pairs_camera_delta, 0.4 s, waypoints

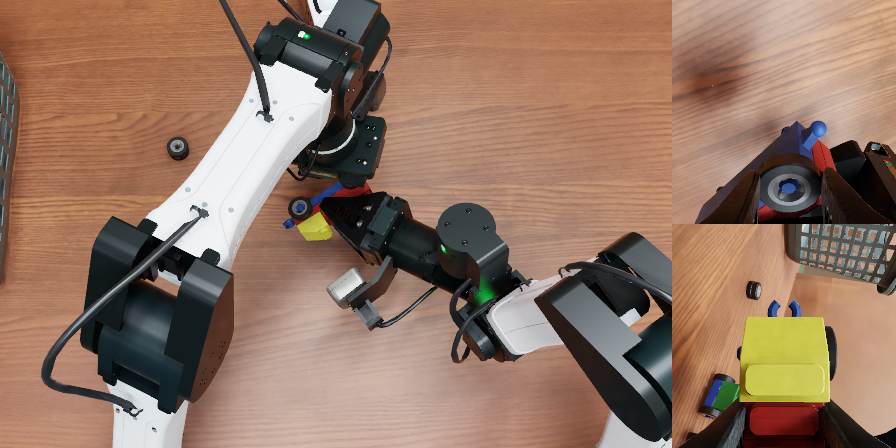R -3 -18 864, -84 -41 34, -21 -34 -92, 31. L 14 -57 839, 19 34 92, 95 19 -27, 27. Camera 916, 2 -33 -94

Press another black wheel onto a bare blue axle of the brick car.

R: position x=+0 y=-2 z=-5 rotation rx=+1.1 ry=-0.8 rz=+0.2 grip=-31 | L: position x=-1 y=+0 z=+1 rotation rx=-0.5 ry=+0.0 rz=-0.1 grip=+29
